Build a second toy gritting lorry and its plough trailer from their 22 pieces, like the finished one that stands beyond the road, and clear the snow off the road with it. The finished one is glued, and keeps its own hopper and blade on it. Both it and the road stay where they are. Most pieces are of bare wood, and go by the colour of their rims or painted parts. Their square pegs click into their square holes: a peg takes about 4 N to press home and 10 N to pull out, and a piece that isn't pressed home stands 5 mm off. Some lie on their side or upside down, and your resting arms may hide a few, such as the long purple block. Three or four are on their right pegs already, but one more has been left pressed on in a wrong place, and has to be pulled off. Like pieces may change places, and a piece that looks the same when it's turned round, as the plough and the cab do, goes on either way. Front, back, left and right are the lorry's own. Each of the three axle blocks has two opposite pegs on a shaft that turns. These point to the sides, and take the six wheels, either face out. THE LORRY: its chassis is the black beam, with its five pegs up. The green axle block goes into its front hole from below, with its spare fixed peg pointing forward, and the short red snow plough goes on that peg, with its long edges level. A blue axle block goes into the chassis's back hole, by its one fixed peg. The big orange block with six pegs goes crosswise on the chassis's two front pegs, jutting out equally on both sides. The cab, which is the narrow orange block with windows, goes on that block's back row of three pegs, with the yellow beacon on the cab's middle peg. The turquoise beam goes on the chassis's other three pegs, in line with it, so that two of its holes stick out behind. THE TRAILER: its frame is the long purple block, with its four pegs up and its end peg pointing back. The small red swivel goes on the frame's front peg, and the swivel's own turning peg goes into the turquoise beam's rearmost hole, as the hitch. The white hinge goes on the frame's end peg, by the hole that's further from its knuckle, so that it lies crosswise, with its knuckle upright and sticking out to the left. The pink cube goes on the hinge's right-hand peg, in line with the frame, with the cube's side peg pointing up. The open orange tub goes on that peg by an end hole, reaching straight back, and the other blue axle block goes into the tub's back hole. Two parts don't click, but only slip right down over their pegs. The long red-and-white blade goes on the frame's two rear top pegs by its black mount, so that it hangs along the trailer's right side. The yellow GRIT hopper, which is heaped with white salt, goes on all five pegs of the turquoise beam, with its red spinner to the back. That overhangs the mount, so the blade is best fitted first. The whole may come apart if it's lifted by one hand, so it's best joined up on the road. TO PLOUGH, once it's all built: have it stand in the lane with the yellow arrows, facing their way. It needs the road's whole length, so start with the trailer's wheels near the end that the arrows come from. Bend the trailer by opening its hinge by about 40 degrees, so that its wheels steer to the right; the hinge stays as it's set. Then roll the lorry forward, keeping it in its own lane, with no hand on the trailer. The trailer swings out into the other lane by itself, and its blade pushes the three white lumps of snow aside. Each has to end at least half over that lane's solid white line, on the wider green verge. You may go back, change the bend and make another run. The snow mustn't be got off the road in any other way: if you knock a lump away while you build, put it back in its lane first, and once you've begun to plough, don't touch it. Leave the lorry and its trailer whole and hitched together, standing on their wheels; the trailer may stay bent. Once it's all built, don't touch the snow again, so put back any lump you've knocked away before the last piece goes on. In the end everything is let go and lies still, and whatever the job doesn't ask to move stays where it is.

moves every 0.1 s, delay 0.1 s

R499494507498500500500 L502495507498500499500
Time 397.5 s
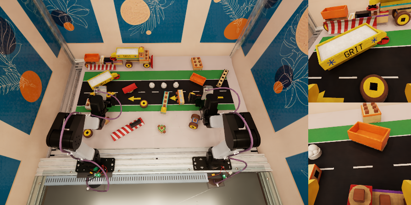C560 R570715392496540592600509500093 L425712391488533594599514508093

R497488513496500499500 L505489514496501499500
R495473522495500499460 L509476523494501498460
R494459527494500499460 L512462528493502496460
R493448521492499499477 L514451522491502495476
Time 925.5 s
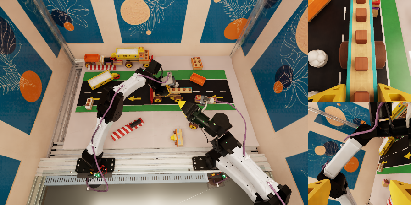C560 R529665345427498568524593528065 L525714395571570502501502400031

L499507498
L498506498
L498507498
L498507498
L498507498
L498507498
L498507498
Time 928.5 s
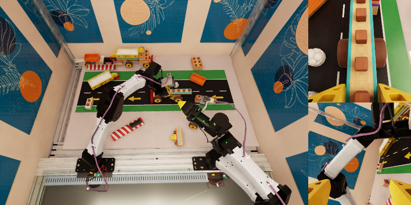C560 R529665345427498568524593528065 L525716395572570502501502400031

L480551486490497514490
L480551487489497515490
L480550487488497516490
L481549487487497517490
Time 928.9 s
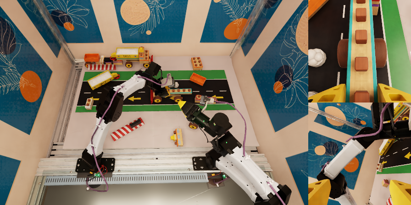C560 R529665345427498568524593528065 L525716395572569503501503400031

L481549488486497518490
L481550487487497517490
L482551487488497514490
L482553486488497514490
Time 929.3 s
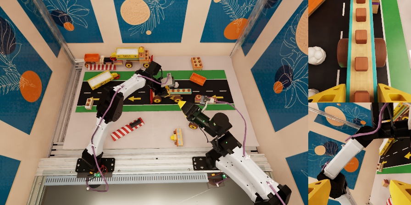C560 R529665345427498568524593528065 L524716394570571502502502400031

L481555486488497515490
L480554486488497515490
L480554486488497515490
L488538491492498510490
L496521496495499504490
L499512498497500502490
L502503500499500499490
L502504500
L502504500
L501504500
L501504500
L501504500
L502504500
L502504500
L501504500
L501504500
L502504500
L501504500
L501504500
L502504500
L501504500
L501504500
L501504500
L502504500
L502504500
L501504500
L501504500
L501504500
L501504500
L501504500
L501504500
L501504500
L499508499498500501490
L497513498497499502490
L494520496495499505490
L491527494494498507490
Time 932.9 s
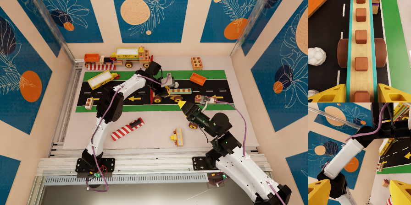C560 R529665345427498568524593528065 L525716395571570502501502400031

L487534492492498509490
L484541490491497512490
L481547488489497514490
L479552486488496516490
L479552487487496515490
L479551487486496515490
L479552487487496514490
L479551488487496513490
L479551487488496514490
L479551487489496516490
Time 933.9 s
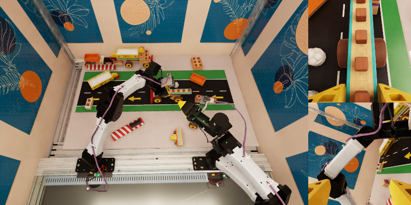C560 R529665345427498568524593528065 L525716395572570502501502400031

L479550487490496517490
L479550486490497518490
L479550486490497517490
L479550486490496516490
L479551486490496515490
L479551486490496514490
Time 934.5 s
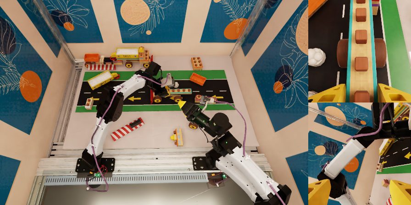C560 R529665345427498568524593528065 L525716395572569502501502400031

L479550486489496516490
L479549487487496517490
L479549487486496518490
L479548487486496519490
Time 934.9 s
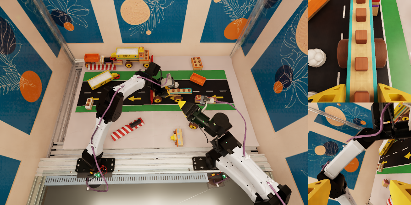C560 R529665345427498568524593528065 L525716395572569503501503400031

L479550487487497518490
L480550487488497516490
L474561482486496519490
L468571478484496523490
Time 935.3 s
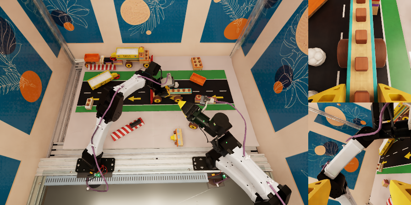C560 R529665345427498568524593528065 L525716395572570502501502400031

L469570478484496523490
L469569478484496523490
L469569478484496523490
L469570479484496523490
L469569478484496523490
L469569478484496523490
L469569479484496523490
L469569479484496523490
L469569479484496523490
L469569479484496523490
L469569479484496523490
L469569478484496523490
L469569479484496523490
L500500500500500500490
hold
L498504499
L497505499
L497505499
L498505500
L499504500
L499504500
L498504500
L498504500
L498504500
L498504500
L498504500
L499504500
L499504500
L499504500
L498504500
L499504500
L498504500
L498504500
L499504500
L499504500
L498504500
L499504500
L499504500
L498504500
L499504500
L498504500
L498504500
L498504500
L498504500
L498504500
L499504500
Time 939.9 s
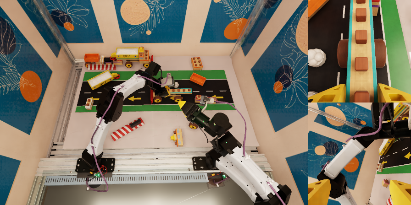C560 R529665345427498568524593528065 L525716395572569502501502400031

L499504500
L499504500
L500504500
L499508499499500502490
